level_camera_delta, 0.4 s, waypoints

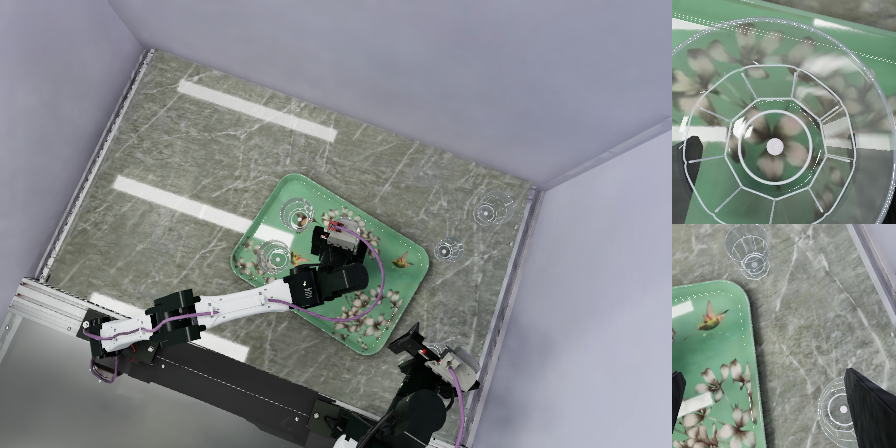R 189 835 -83, 54 44 72, 78 6 -62, 86. L 20 1069 146, 27 51 81, 96 -3 -29, 77. Camera 1121, 0 99 17, 100 0 0

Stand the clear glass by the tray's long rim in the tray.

R500500500 L492509500500499505459
